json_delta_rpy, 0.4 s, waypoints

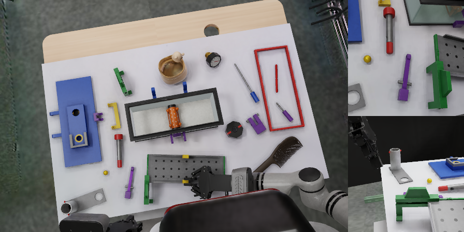R 131 -4 48, 17 84 -51, 98 -19 1, 10. L 63 164 100, 29 -32 -90, -17 -94 28, 0. Camera 155 35 984, 18 -3 -98, -17 -98 0

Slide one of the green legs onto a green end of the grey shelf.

{"right": {"position": {"x": 0.0, "y": -5.5, "z": -1.9}, "rotation": {"roll": -0.8, "pitch": 0.1, "yaw": -0.1}, "grip": 0.39}, "left": {"position": {"x": 0.0, "y": -0.1, "z": 0.0}}}
